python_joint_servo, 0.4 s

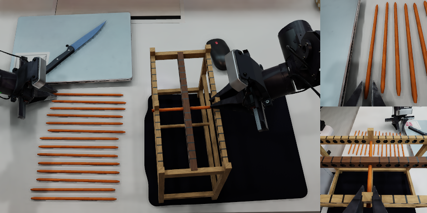R joints 2 108 95 -72 -60 -85, 359 -134 201, -2 86 -50, 100 1 -1, 12. L joints 9 152 130 -69 52 99, 516 250 12, 10 -77 -63, -99 -6 -8, 14. Camera 0 2 830, 49 -3 -87, -6 -100 1
right.servo_j([0.037, 1.877, 1.652, -1.257, -1.039, -1.486])
right.gripper.move(0.012)
left.servo_j([0.156, 2.655, 2.276, -1.197, 0.906, 1.722])
left.gripper.move(0.014)

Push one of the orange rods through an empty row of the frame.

right.servo_j([0.037, 1.877, 1.652, -1.257, -1.038, -1.486])
right.gripper.move(0.000)
left.servo_j([0.154, 2.666, 2.276, -1.180, 0.894, 1.714])
left.gripper.move(0.000)
